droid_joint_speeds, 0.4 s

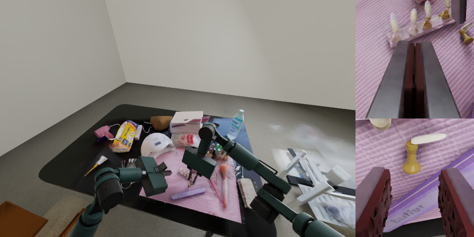R joints 154 -104 42 58 61 -106 -84, 449 -75 47, -35 26 -90, -61 -79 1, 21. L joints -90 -107 147 -128 9 90 12, 448 38 111, 39 -63 -67, -86 -51 -2, 0. Base. Camera 156 0 654, 79 -1 -61, -1 -100 0

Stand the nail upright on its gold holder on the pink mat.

[-0.04, -0.08, 0.08, -0.11, -0.12, 0.01, -0.15, 0.78, 0.00, 0.00, 0.00, 0.00, 0.00, 0.00, 0.00, 1.00, 0.000, 0.000, 0.000]
